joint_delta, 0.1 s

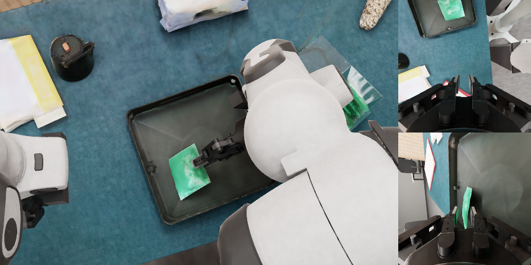R joints 65 26 -60 -152 88 104 -119, 341 -71 62, -8 81 -58, 7 -58 -81, 25. L joints -13 -42 5 -157 4 115 44, 320 209 286, 0 0 -100, -99 17 0, 21. Camera 142 1 1005, 27 -8 -96, -29 -96 0

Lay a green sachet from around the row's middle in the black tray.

R499495491499488498500509 L499500500500500500500501
